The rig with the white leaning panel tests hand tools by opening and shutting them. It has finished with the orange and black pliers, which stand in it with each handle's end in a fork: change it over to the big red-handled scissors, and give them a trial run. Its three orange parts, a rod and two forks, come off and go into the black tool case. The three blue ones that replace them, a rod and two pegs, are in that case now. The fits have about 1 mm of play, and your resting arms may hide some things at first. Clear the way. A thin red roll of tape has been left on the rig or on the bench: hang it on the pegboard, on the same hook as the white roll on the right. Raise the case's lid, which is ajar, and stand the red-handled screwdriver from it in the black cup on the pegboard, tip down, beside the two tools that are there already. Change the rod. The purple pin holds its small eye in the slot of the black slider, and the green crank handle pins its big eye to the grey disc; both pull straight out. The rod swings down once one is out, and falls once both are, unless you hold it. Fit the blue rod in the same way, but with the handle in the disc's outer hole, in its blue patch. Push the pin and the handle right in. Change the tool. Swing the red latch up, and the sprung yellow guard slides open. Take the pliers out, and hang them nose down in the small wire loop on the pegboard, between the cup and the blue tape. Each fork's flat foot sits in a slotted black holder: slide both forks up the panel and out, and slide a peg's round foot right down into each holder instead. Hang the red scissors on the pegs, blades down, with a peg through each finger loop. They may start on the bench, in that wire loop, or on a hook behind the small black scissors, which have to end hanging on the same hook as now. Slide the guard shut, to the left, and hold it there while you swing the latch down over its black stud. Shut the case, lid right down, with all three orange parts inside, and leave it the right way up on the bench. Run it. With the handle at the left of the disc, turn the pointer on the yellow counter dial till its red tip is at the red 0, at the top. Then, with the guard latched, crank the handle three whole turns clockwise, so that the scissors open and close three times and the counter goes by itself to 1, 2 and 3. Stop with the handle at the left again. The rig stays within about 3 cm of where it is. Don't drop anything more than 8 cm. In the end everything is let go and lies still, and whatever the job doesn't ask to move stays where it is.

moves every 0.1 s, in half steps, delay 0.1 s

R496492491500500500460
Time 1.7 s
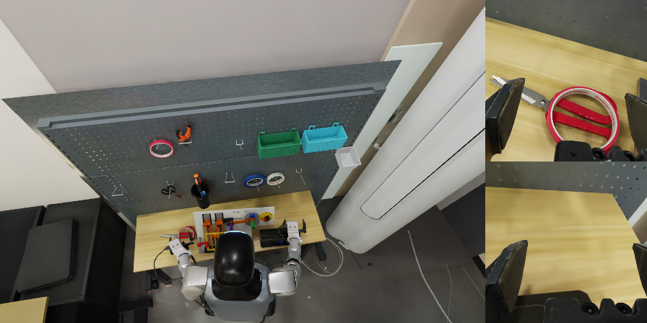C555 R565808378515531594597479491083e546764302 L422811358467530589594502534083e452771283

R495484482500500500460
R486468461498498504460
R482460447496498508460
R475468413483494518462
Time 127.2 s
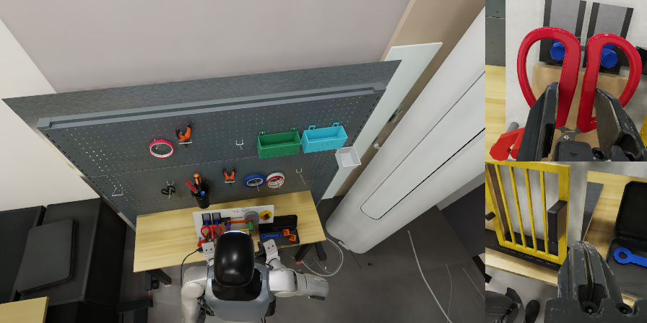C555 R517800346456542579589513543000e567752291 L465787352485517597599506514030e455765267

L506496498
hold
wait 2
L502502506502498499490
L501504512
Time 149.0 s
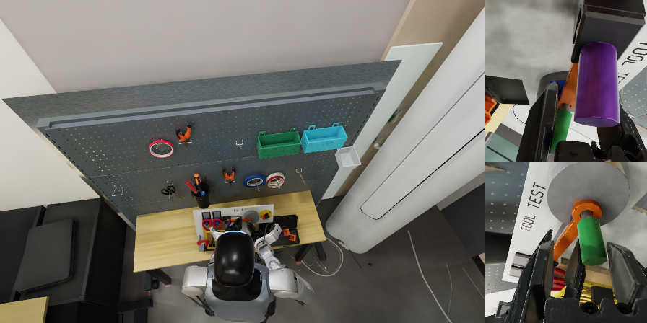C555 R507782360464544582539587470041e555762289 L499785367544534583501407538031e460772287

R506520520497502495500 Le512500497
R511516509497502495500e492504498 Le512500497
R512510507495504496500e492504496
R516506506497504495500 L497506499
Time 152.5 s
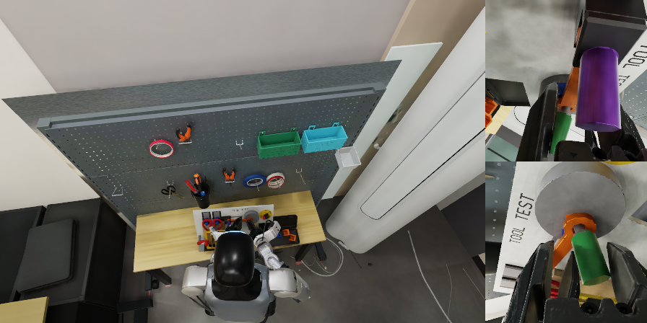C555 R507785363466547581540586468035e553763291 L499785367543535583502407538024e461772286

R500496500503500501479 L502504499499500498483
R500500500502500499490 L503500501501500497487
R500500500502500499490 L501500502501500497487
R500500500502500499490 L501500502499500498487
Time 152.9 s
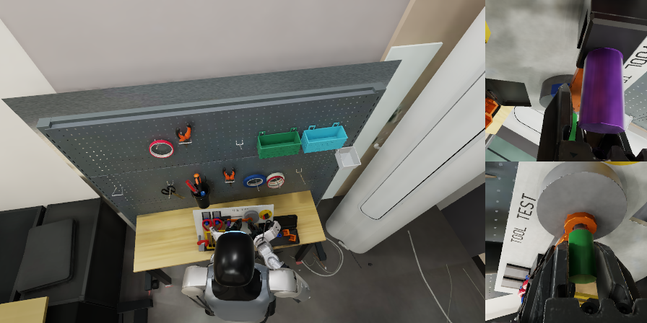C555 R507785363465546582540586469019e553763290 L499785367543534583502407537014e461772286

R500498493
R501494487
R501492480
R500490476e498500472
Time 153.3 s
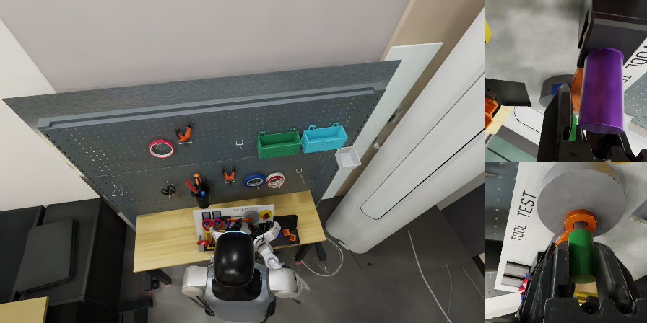C555 R507784362465546582541586469019e553763289 L499785367543534583502407537014e461772286

R501488473e499500469
R502486474
R499484481
R499486484
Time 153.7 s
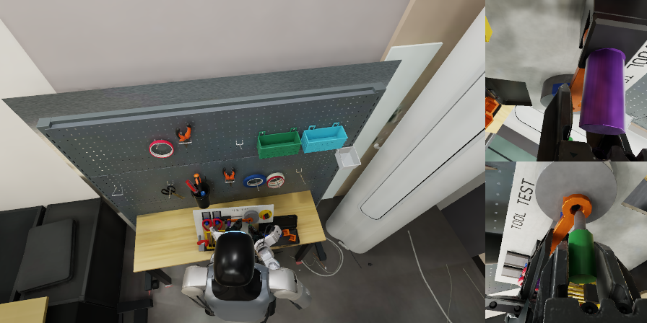C555 R508783358466547582541586468019e553763285 L499786367544535583502408538014e461772286

R498492489
R497496492
R498498497
R498498497
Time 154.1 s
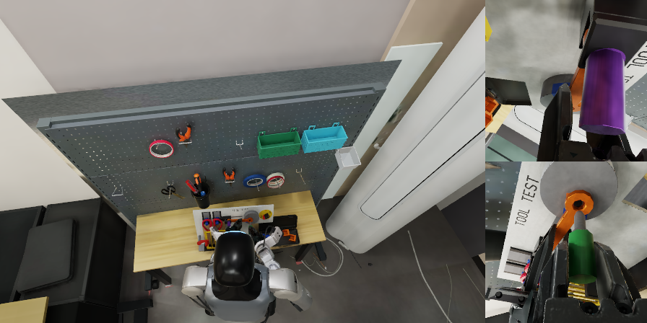C555 R508782356466546582541586469019e554763283 L499786367544535583501408538014e461772286

R498498497
R498498497
R498498497
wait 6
L500498500502498496490
L499496503502496492490
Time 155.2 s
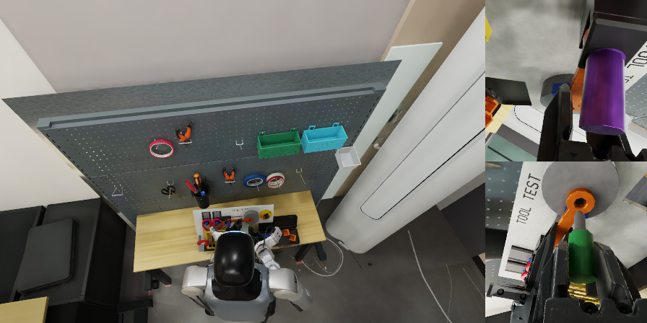C555 R508782356465546582541586469019e554763283 L499786367544535583501408538014e461772286

Re500500500 L499496503502496492490e502500499
R496502501498498501490 L497494502502496492490
R491504501497494502490 L497494502501494490490
R491504501497494502490e500500507 L497496502500494493490e499500498
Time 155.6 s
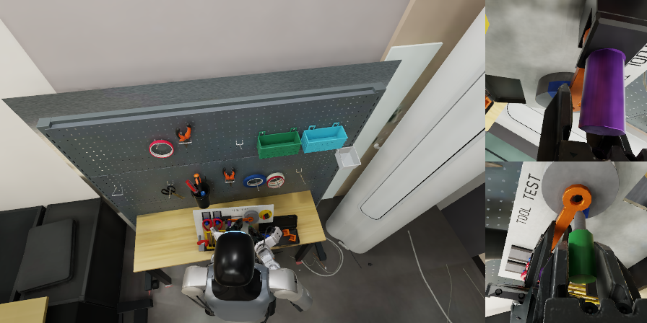C555 R508782356465546582541586469019e554763283 L499785367544532584496407537014e462772286

R487508502495494503490 L497496502502494492490
R492506503e497502507 L494496502501496494490e494500499
R488506503496494505490 L495494503502494492490
R489506505497494502490 L494494502502494492490
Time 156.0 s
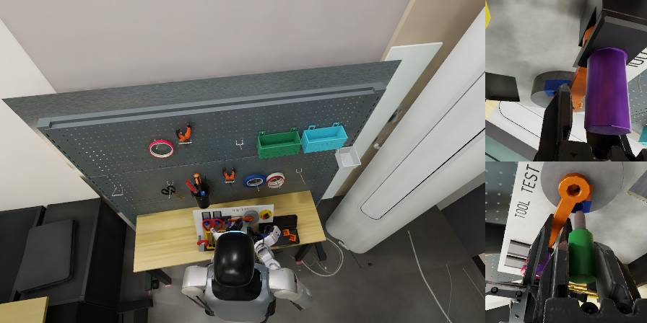C555 R506782356462547580541586469019e554763285 L500784368544530585491408537014e462772286

R491506504e498502508 L494496502502494492490e497500499
R492506506497496502490 L495494503502494492490
R494506509 L496498501501496494490
R497506514 L496498501
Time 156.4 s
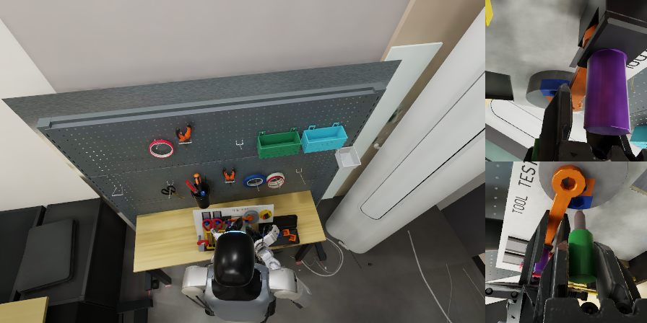C555 R504783356459548578541586469019e554763286 L499784368544528585486408537014e461772286

R499502510 L496498501
R499500506 L496498501
R498498504 L496498501
R499498506
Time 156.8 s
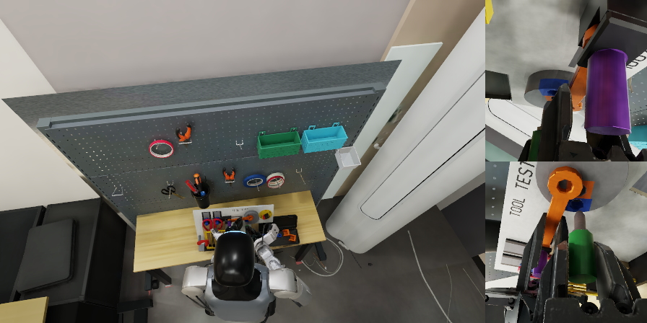C555 R504784357459549577541585468019e554763287 L499783368544527586485408537014e461772286

R498498504
R501498504
R499498503
R499498503
R499498503
R501498504
R501498504
hold
R499500506
R498500508
R498500508
R498500508
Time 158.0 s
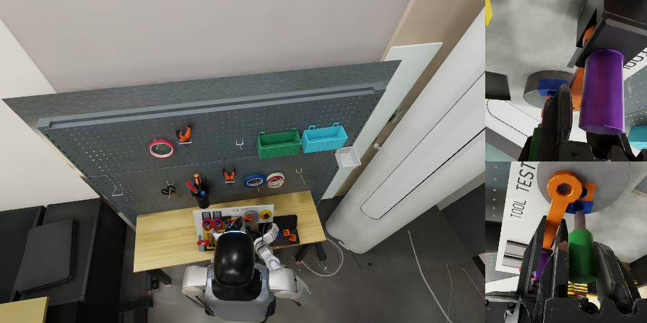C555 R504784358459548577541586468019e554763288 L499783368543527586485408536014e461772286

R499502510
R498502511
R499504513e487508502
R499504513e484508501
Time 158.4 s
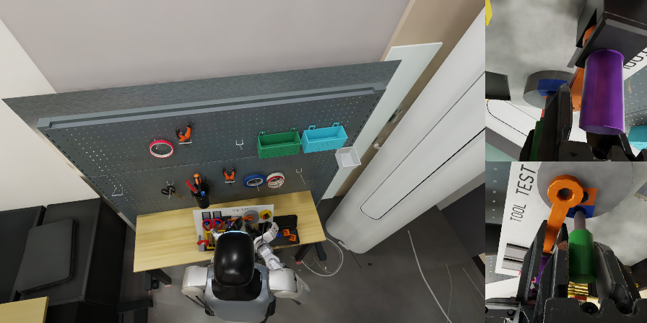C555 R504785359459548577541586468019e553763289 L499783368543527586485408536014e461772286

R499504517
R501506519
R499506517 L500502500501502504490
R498506516 L502504499499504510490
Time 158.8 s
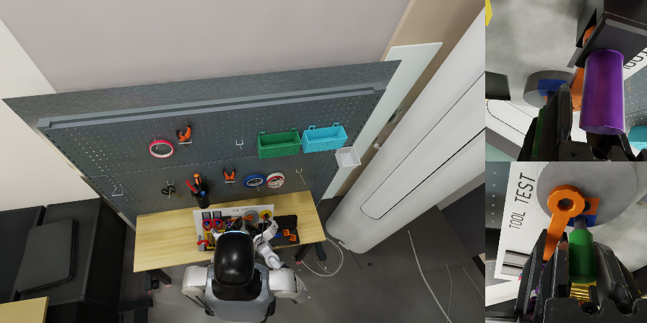C555 R504785362459548577541586468019e551764290 L499783368543527586485408536014e461772286

R499504510 L501506497499504513490
R499502506 L502508496498506516490e509500499
Re489504495 L502506499499504510490e509500499
Re489504495 L502504499500504507490
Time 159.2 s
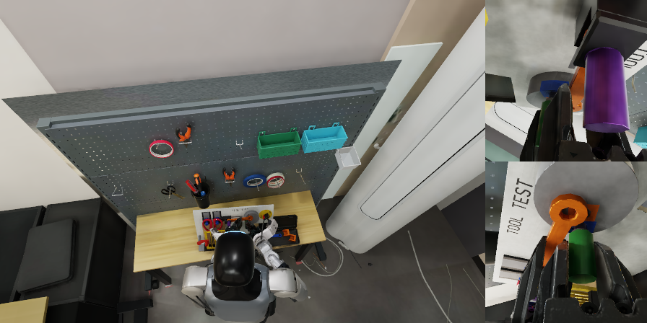C555 R504786363459548577541586468019e551764291 L499783368543529585490407537014e461772286

L502504499
L502504499
hold
hold
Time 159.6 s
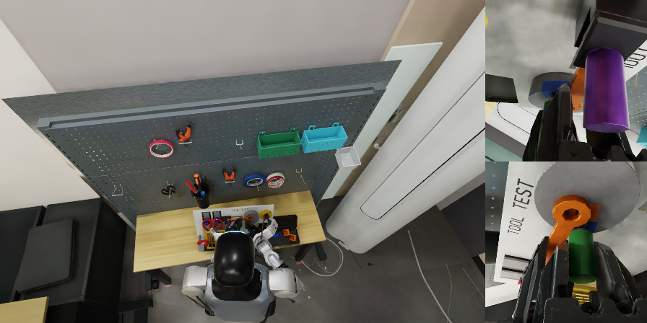C555 R504786364458548577540586468019e550765290 L499784368543530585491407537014e462772286

hold
hold
hold
hold
R501498502500502500525 L502502499498500501527
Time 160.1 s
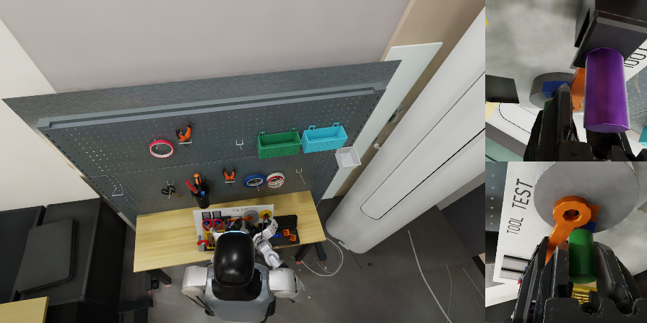C555 R504786364459548577541586468019e550765290 L499784368543530585492407536014e462772286

R500498500500502500525 L502502499500500500527
R500500500500500500517 L502500499499500498521
L506498498501502497505
L502494489
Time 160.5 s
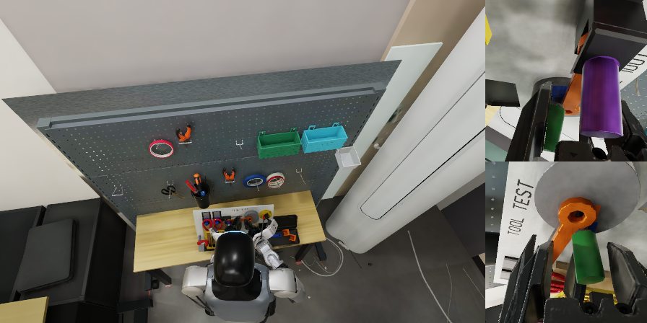C555 R504786364459548577540586468042e549765290 L498784368542531585493407537039e462772285

L499490481
Re491504494 L493486471501508504500
Re490504492 L490484468499514513500
R497500499498504504500 L487490470496528529500
